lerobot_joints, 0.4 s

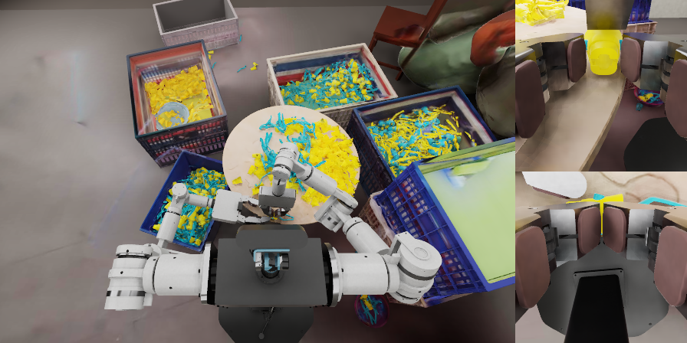R joints 153 -109 37 73 -133 120 77, 336 -41 39, -1 1 -100, -14 -99 -1, 16. L joints -92 -89 102 -90 -81 87 86, 342 -19 19, -14 -97 -18, -99 14 0, 40. Camera -102 27 1354, 46 1 -89, 0 -100 -1
{"right_j1.pos": 152.9, "right_j2.pos": -109.1, "right_j3.pos": 36.9, "right_j4.pos": 73.5, "right_j5.pos": -133.1, "right_j6.pos": 119.7, "right_j7.pos": 77.5, "right_grip.pos": 16, "left_j1.pos": -92.1, "left_j2.pos": -89.1, "left_j3.pos": 102.2, "left_j4.pos": -90.0, "left_j5.pos": -80.8, "left_j6.pos": 86.6, "left_j7.pos": 86.0, "left_grip.pos": 39}

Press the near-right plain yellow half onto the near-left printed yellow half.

{"right_j1.pos": 154.6, "right_j2.pos": -109.3, "right_j3.pos": 38.4, "right_j4.pos": 73.8, "right_j5.pos": -132.1, "right_j6.pos": 122.0, "right_j7.pos": 78.6, "right_grip.pos": 30, "left_j1.pos": -92.1, "left_j2.pos": -89.1, "left_j3.pos": 102.2, "left_j4.pos": -89.8, "left_j5.pos": -81.0, "left_j6.pos": 86.6, "left_j7.pos": 86.3, "left_grip.pos": 27}
